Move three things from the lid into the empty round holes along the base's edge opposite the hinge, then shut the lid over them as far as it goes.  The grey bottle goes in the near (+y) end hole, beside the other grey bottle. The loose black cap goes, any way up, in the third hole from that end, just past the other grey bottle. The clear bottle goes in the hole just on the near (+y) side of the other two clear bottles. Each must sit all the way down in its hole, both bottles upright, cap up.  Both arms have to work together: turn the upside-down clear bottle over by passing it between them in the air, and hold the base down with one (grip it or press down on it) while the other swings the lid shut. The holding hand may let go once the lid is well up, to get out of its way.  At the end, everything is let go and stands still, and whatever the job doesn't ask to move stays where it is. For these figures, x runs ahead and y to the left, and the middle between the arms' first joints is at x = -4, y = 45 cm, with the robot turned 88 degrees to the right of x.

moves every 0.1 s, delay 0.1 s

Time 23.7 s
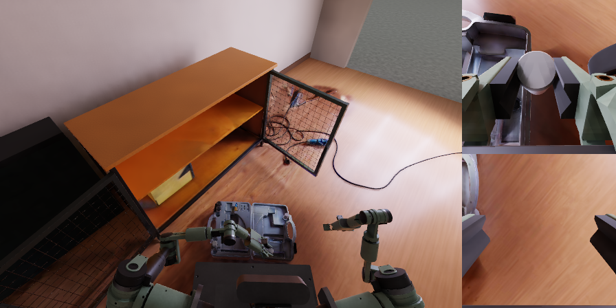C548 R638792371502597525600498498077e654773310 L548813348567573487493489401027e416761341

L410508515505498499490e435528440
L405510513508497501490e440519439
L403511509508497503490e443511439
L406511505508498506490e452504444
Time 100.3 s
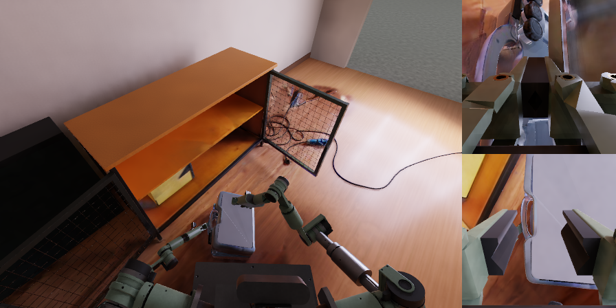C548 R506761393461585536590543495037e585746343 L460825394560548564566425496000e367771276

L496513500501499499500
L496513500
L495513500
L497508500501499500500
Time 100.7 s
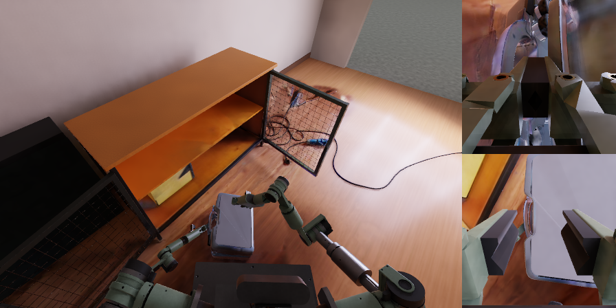C548 R506761393461585536590543495037e585746343 L459831394559547565565424496000e367771275

L496508500e502501498
L494511500
L493512500
L493512500
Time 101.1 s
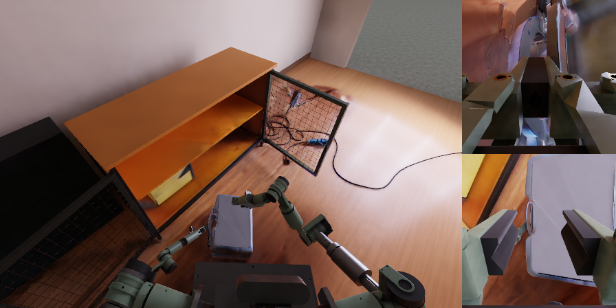C548 R506761393461585536590543495037e585746343 L457835394559547566565424496000e367771275

L494511500
L491506499
L487502498
L488501497
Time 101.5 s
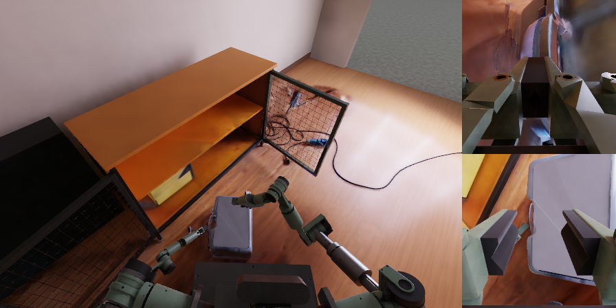C548 R506761393461585536590543495037e585746343 L453838394560546566564424495000e365769276

L484486491
L480470486
L482462485499500500538
L488457486499500500538
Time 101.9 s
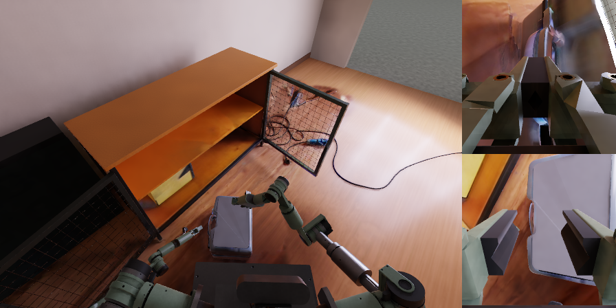C548 R506761393461585536590543495037e585746343 L446830390560546566564423495003e357764273

L493476492500500501531
L497496497500500501511
hold
hold
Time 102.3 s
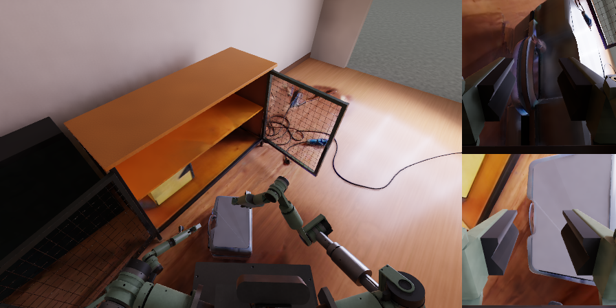C548 R506761393461585536590543495037e585746343 L444820387560546566564423495037e352759269

hold
hold
hold
hold
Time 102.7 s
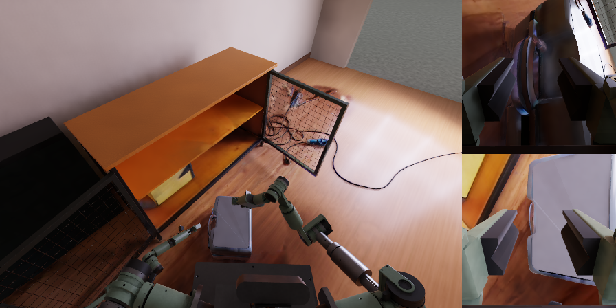C548 R506761393461585536590543495037e585746343 L444820387560546566564423495037e352759269

hold
hold
hold
hold
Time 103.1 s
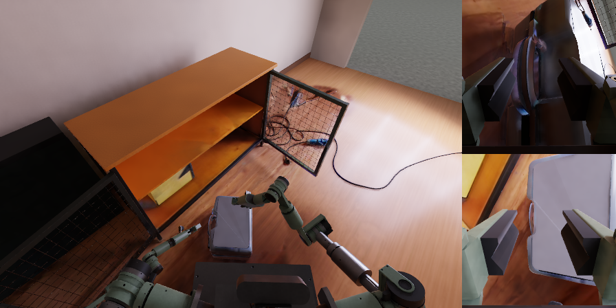C548 R506761393461585536590543495037e585746343 L444820387560546566564423495037e352759269

hold
hold
hold
hold
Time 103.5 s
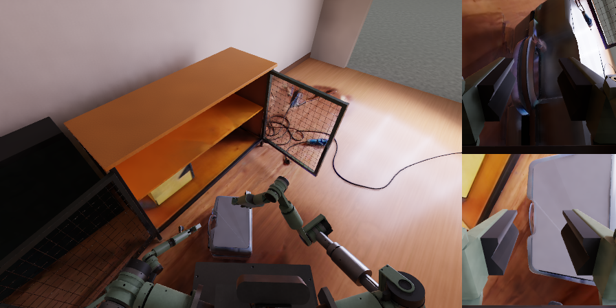C548 R506761393461585536590543495037e585746343 L444820387560546566564423495037e352759269

done
